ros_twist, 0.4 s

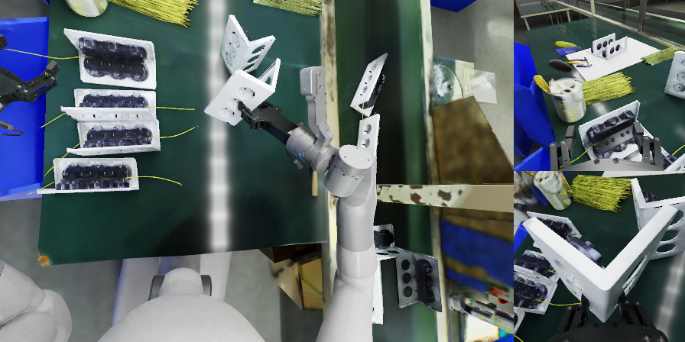R 494 -79 179, 53 63 -57, 57 -76 -30, 33. L 466 312 229, 93 -26 -25, -28 -96 -3, 70. Camera 297 37 701, 9 -28 -96, 13 -95 29

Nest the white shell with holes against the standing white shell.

right_twist: {linear: {x: 0.068, y: 0.024, z: -0.016}, angular: {x: -0.17, y: 0.08, z: -0.47}}
right_gripper: {position: 0.000}
left_twist: {linear: {x: 0.000, y: 0.000, z: 0.000}, angular: {x: 0.00, y: 0.00, z: 0.00}}
left_gripper: {position: 0.070}
